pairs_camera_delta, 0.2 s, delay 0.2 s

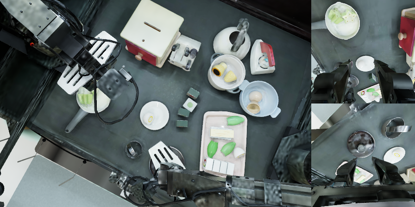R 46 178 615, 1 12 99, -55 -83 10, 46. L -135 -70 531, 13 22 97, 64 -76 9, 40. Camera 717, 0 -12 -99

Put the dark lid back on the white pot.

R: position x=-2 y=+10 z=+17 rotation rx=+0.0 ry=+0.1 rz=+1.0 grip=+6 | L: position x=+0 y=+0 z=+0 rotation rx=-0.1 ry=+0.0 rz=-0.1 grip=-1
